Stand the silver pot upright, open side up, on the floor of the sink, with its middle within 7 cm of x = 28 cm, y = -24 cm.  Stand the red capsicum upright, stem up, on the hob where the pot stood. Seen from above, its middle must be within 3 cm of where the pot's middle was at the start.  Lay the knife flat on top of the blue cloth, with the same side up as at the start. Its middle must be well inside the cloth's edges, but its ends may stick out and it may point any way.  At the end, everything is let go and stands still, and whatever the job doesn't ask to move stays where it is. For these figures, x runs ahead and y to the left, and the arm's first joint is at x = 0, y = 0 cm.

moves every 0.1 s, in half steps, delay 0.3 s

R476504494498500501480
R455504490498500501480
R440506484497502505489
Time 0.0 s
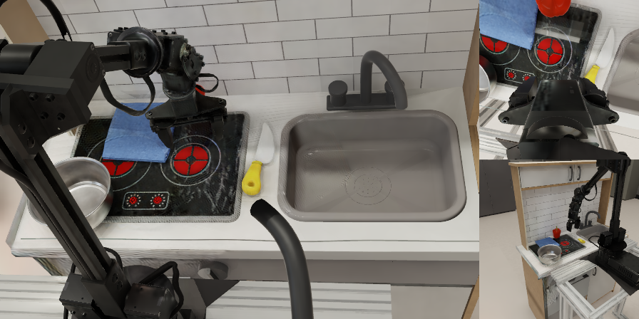C554 R458653364492599507401492490057

R426508486495498507500
R422506484495498507500
R451502491
R454504491498498504500
R448506491498502504500
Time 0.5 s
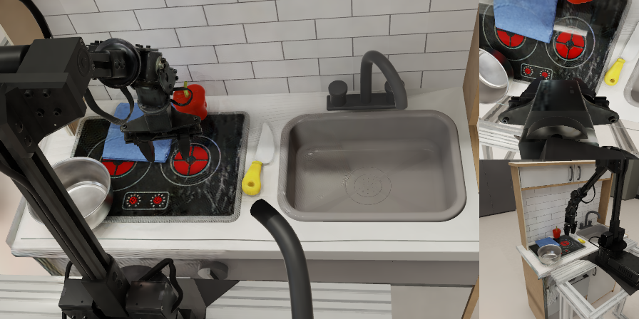C554 R445656359487599501401487494037

R447506489498498504500
R455504490498498504500
R465504492498500504500
R479500497
R482502497
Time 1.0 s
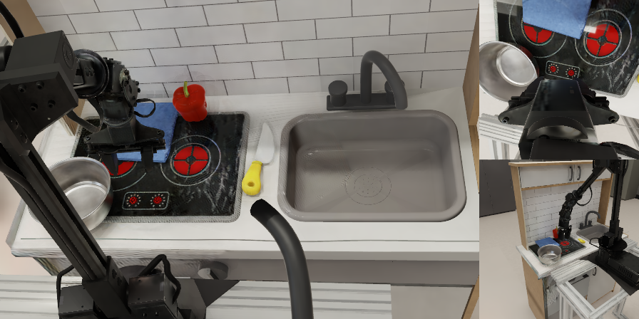C554 R434657357483599499402483494037

R482506497
R479504497
R482504497
R482506497498500501500
R483506496
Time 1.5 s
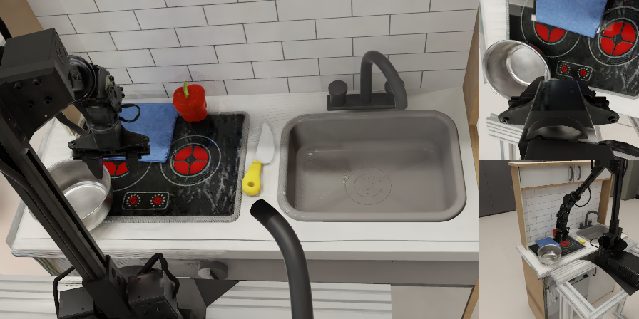C554 R430657356482598500402482494037

R485506497
R490502500
R494500499
hold
hold
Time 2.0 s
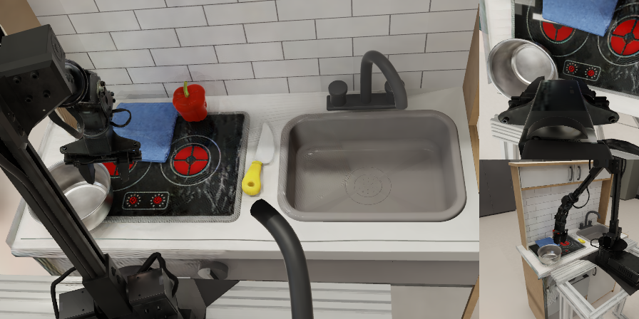C554 R427659355481598498402481494037

R496500501
R496500501
hold
hold
hold
hold
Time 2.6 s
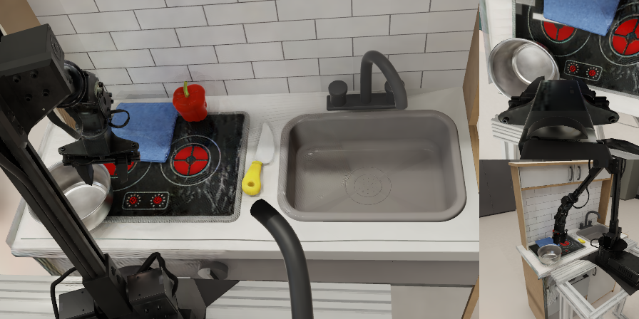C554 R426659355481598499402481494037

R494512499
R489524499
R492520496
R495518494
R495520497
R496522495
R496518498
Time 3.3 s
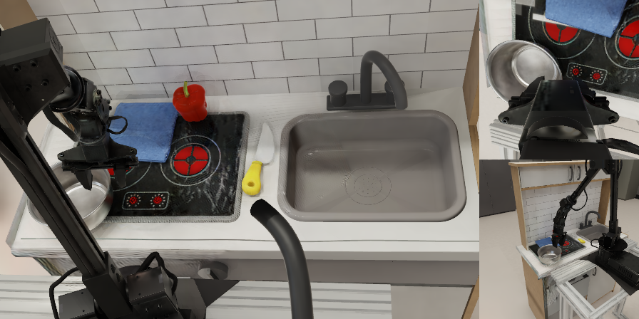C554 R425662356481598500402481495037

R497512497
R497512497
R496514498
R497516497
R500512497
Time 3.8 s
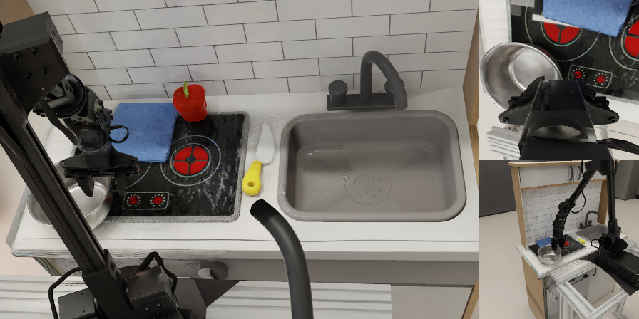C554 R424666355481598500402481497037

R500506497498496501463
R499500498500498500463
R502500499500498500478
R502500499500498500494
R502500499500498500494
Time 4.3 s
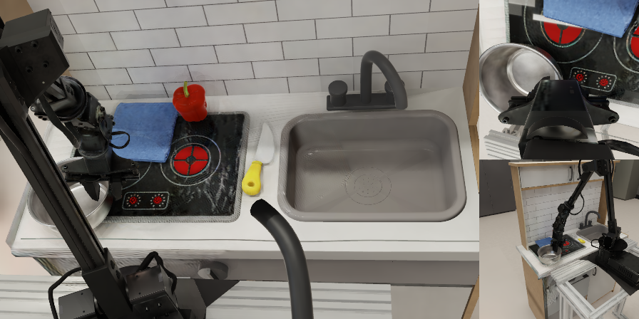C554 R423668355481598499402481496008

R502500499500498500494
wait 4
R508482501
R518466500
R543468498500506500494
R563474504502510499494
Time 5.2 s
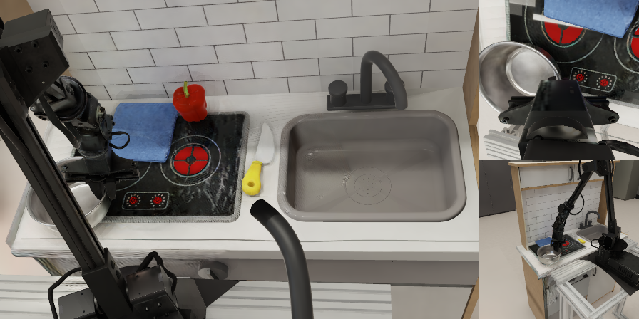C554 R423668355481598499402481495008

R569482505500514500494
R571488504500518500494
R577494501500520500494
R579496502498522501494
R581496500498524501494
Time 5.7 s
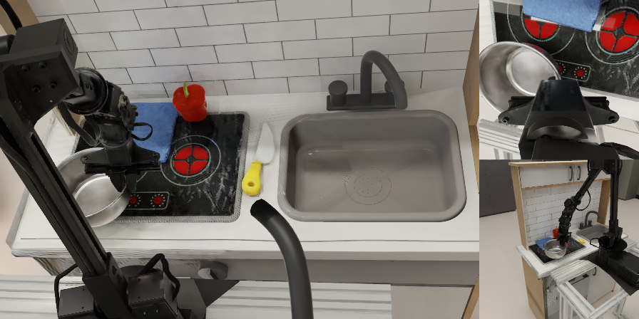C554 R435663355481598500402481499008

R581494500500524500494
R581496500500522500494
R582496502498522501494
R582498502498524501494
R582498502500524500494
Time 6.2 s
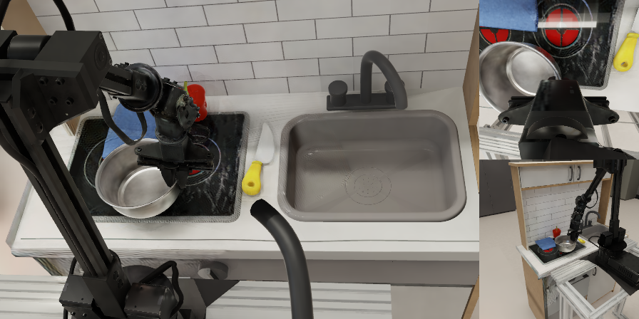C554 R453663354481598502403481515008

R582498499500522500494
R582498502500522500494
R582498502500524500494
R582498499500522500494
R584496498500522500494
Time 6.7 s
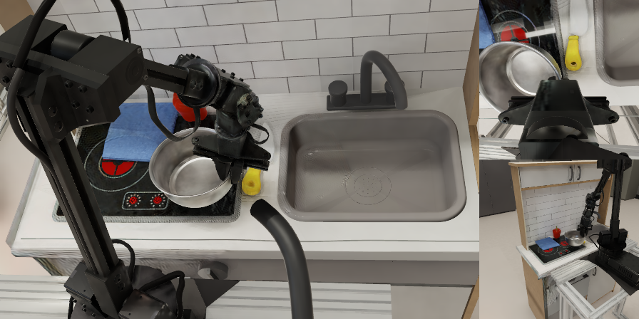C554 R472662355482598506407481531007

R582498499500520500494
R582498499500520500494
R583498496498522501494
R583498496498522501494
R583504496500522500494
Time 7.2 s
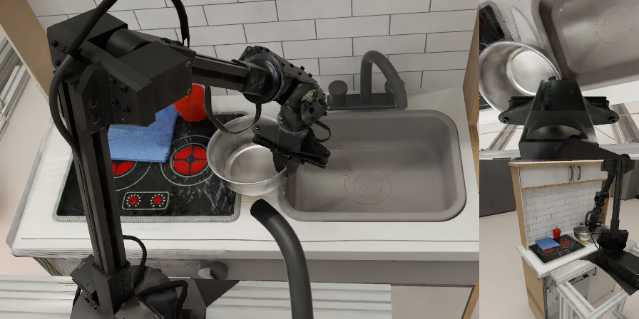C554 R491662355483598509413481545007

R583508496500524500494
R574508496498522501494
R559530496498520501494
R545550494498518501494
R533550493498514501494
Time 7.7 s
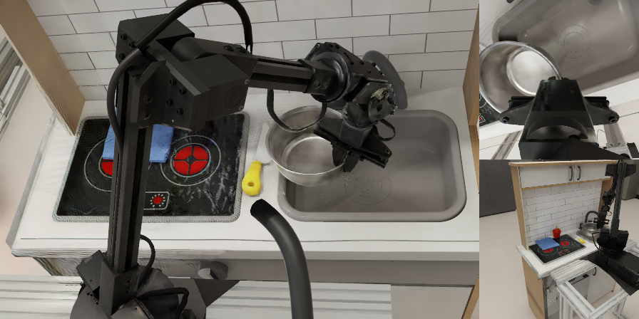C554 R510664356485598512420481557007

R524546498500512500494
R514540498500508500494
R510532500502506499494
R508526501502506499494
R510520500502506499494
